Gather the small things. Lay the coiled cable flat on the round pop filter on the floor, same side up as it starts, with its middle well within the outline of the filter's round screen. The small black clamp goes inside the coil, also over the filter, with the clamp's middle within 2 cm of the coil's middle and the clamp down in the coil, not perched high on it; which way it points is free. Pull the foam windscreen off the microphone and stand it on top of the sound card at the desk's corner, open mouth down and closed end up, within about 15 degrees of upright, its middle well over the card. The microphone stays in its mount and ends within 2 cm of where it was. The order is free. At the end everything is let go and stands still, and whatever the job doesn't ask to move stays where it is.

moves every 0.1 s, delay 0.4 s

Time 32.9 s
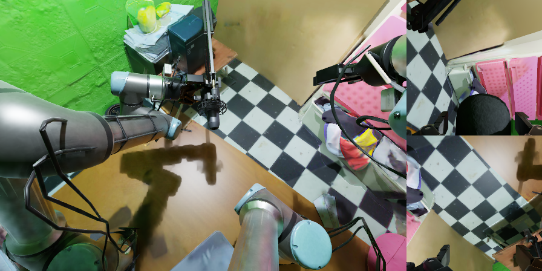C564 R588589339497587549400501491087 L517634363596526513528404492087

hold
L500500500501500500460
L500500500501500500460
L500500500501500500460
hold
L500500499500500500460
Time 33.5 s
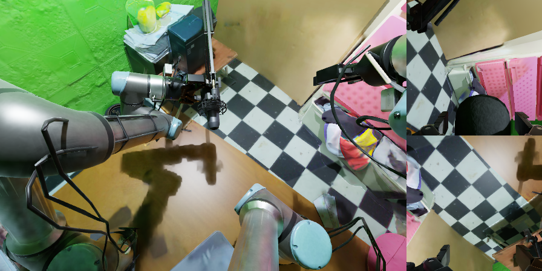C564 R588589339497587549400501491087 L518634363596526513527404492087

L500500499500500500460
L500500499500500500460
L500500499500500500460
L500500500500500500460
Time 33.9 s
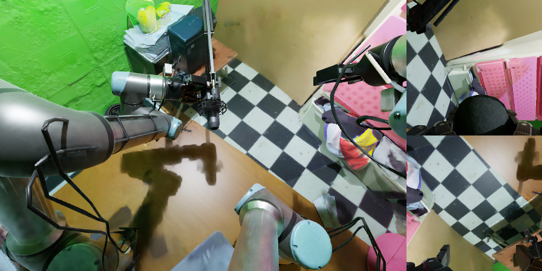C564 R588589339497587549400501491087 L518634363596526513527404491065

L500500500
hold
hold
hold
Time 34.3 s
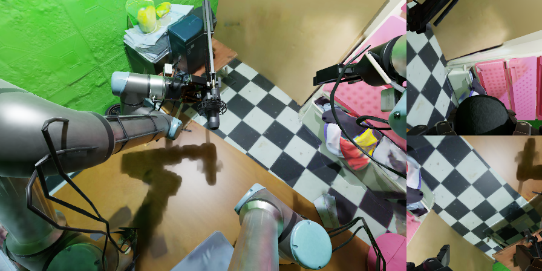C564 R588589339497587549400501491087 L518634363596526513527404491064

L499499507
L498498513
L498497522
L497497529
L496496534
L496496537
L496496538
L496495539
L496496535
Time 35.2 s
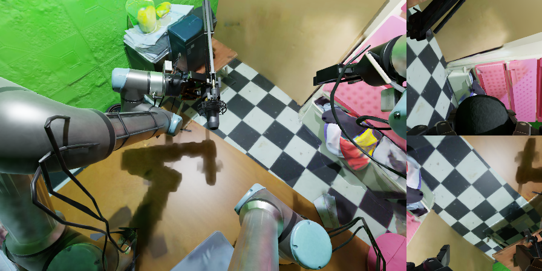C564 R588589339497587549400501491087 L517633367596526513527404491064

L496496532
L497497523
L498498515
L499499509
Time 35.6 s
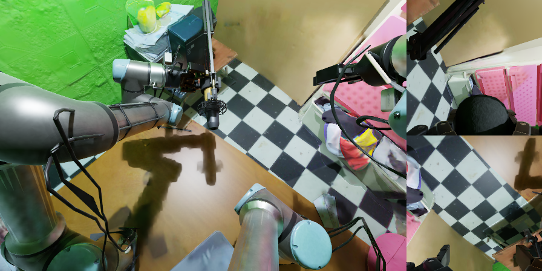C564 R588589339497587549400501491087 L517632376596526513527404491064

L499500505
L499500502
hold
hold
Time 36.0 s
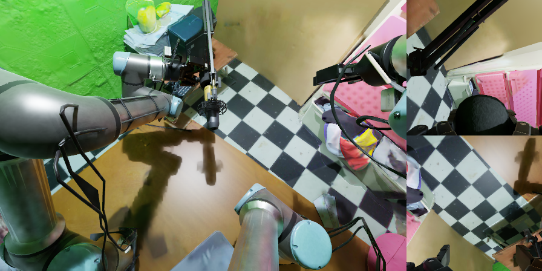C564 R588589339497587549400501491087 L516631382596526513527404491064

hold
hold
L498501500504500501490
L495502502508499502490
